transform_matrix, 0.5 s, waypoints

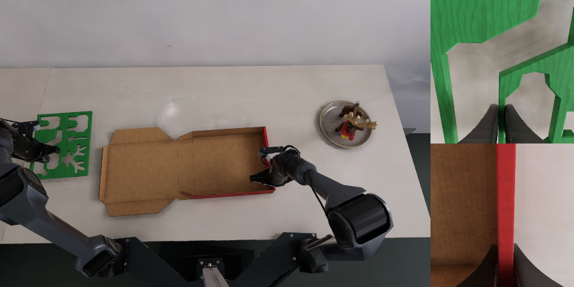R 225 -212 33, -2 -1 -100, 5 -100 1, 8. L 320 572 62, 0 1 -100, 7 -100 -1, 6. Camera 7 -11 956, 37 -1 -93, -2 -100 0
right matrix: 0.998 0.050 -0.022 0.225 0.050 -0.999 -0.008 -0.212 -0.023 0.007 -1.000 0.033; gripper: 0.008
left matrix: 0.998 0.065 -0.001 0.320 0.065 -0.998 0.006 0.572 0.000 -0.006 -1.000 0.062; gripper: 0.006

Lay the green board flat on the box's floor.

right matrix: 0.999 0.041 -0.026 0.225 0.041 -0.999 0.000 -0.212 -0.026 -0.001 -1.000 0.031; gripper: 0.000
left matrix: 0.996 0.076 0.050 0.324 0.073 -0.996 0.046 0.575 0.053 -0.042 -0.998 0.106; gripper: 0.000
